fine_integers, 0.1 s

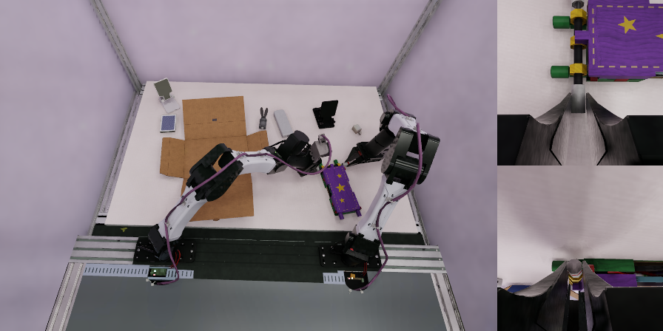R 352 -358 23, -8 30 -95, -96 -28 -1, 14. L 320 -217 29, 17 -85 -50, -98 -21 2, 15. Camera -187 29 930, 49 1 -87, 3 -100 0
35191,-35834,2254,-23357,17478,3640,1446,31991,-21699,2930,17718,-14250,10093,1469

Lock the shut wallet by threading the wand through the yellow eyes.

34329,-34674,2628,-23087,17189,4851,0,32022,-23934,5625,16848,-14099,10934,0
